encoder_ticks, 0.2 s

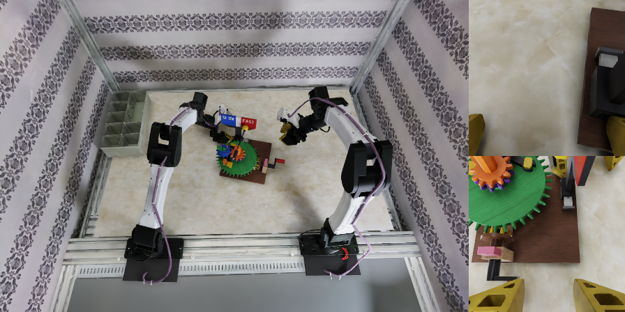R joints 6 104 84 -56 -40 -66, 372 -164 154, 12 67 -74, 97 -23 -5, 34. L joints -12 151 120 -38 57 65, 498 31 22, -2 -86 -51, -100 2 1, 89. Camera -177 22 957, 50 0 -87, -2 -100 -1
2112,3232,3006,1406,1588,1298,34,1913,3765,3417,1611,2702,2783,89

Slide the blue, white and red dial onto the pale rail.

2083,3185,2893,1497,1553,1252,34,1911,3763,3417,1616,2705,2778,90
